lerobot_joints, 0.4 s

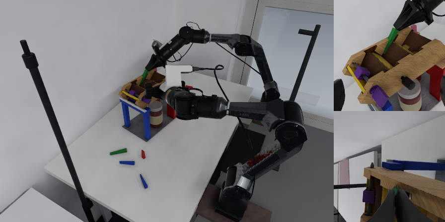R joints 18 122 -118 51 50 13, 501 12 265, 42 76 -49, 0 -54 -84, 0. L joints 11 67 -54 -76 51 94, 336 191 323, 73 -61 -31, -67 -73 -15, 88. Camera -27 787 775, 38 -68 -63, -87 -49 0
{"right_j1.pos": 18.5, "right_j2.pos": 121.9, "right_j3.pos": -117.9, "right_j4.pos": 50.7, "right_j5.pos": 50.3, "right_j6.pos": 12.8, "right_grip.pos": 0, "left_j1.pos": 10.5, "left_j2.pos": 67.2, "left_j3.pos": -54.0, "left_j4.pos": -76.3, "left_j5.pos": 51.4, "left_j6.pos": 94.2, "left_grip.pos": 100}

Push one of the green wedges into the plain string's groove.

{"right_j1.pos": 16.7, "right_j2.pos": 119.8, "right_j3.pos": -116.6, "right_j4.pos": 51.2, "right_j5.pos": 52.2, "right_j6.pos": 12.1, "right_grip.pos": 0, "left_j1.pos": 10.5, "left_j2.pos": 67.2, "left_j3.pos": -54.0, "left_j4.pos": -76.3, "left_j5.pos": 51.4, "left_j6.pos": 94.2, "left_grip.pos": 100}
